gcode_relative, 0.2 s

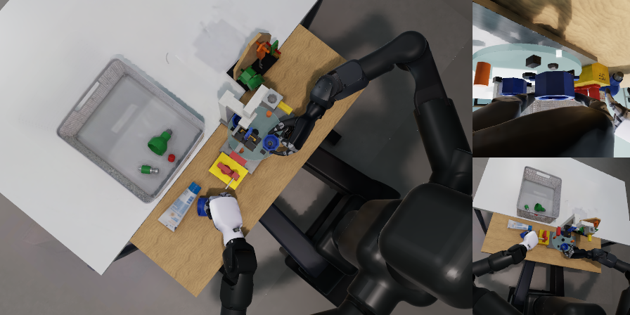R 378 -67 79, 59 52 -62, -66 75 1, 45, tips -31 90 162, -35 152 177, -32 94 110, -52 98 108, -68 101 103. L 388 175 47, 32 22 -92, 58 -81 1, 50, tips -7 103 161, -6 175 166, 9 105 109, 27 109 111, 48 115 108. Camera 356 140 1351, 6 -8 -99, -81 -59 0

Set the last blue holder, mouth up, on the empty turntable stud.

T1 G91 G1 X1.8 Y-1.1 Z-4.0 A-0.6 B0.2 C-2.0 S0.0
T2 G91 G1 X0.0 Y0.0 Z0.0 A0.0 B0.0 C0.0 S47.0
